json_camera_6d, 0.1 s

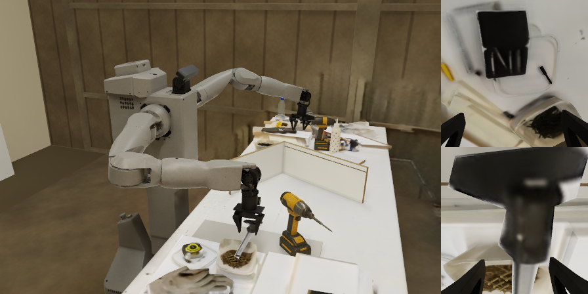R 102 308 1430, -3 98 22, 94 10 -31, 59. L 500 -118 2479, -11 95 28, -86 5 -50, 89. Base. Camera 920, 0 -94 -34
{"right": {"position": [0.102, 0.308, 1.430], "rotation": [0.327, -0.197, 0.924, 0.944, 0.101, -0.313], "gripper": 0.059}, "left": {"position": [0.500, -0.118, 2.479], "rotation": [0.492, 0.300, -0.817, -0.863, 0.046, -0.503], "gripper": 0.089}, "base": [0.000, 0.000, 0.000]}

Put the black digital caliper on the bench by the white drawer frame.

{"right": {"position": [0.100, 0.300, 1.456], "rotation": [0.331, -0.196, 0.923, 0.943, 0.103, -0.316], "gripper": 0.046}, "left": {"position": [0.500, -0.118, 2.479], "rotation": [0.492, 0.301, -0.817, -0.863, 0.045, -0.503], "gripper": 0.089}, "base": [0.000, 0.000, 0.000]}
